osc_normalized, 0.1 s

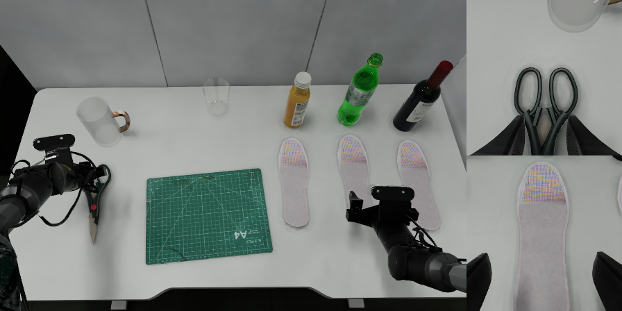R 316 -289 87, 80 0 -60, 1 -100 1, 76. L 361 381 97, 45 10 -89, 21 -98 -1, 31. Camera 21 17 855, 46 1 -89, 1 -100 -1

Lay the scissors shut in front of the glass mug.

[0.000, 0.000, 0.000, 0.000, 0.000, 0.000, -0.51, 0.001, -0.004, 0.001, 0.003, 0.001, -0.005, 0.41]
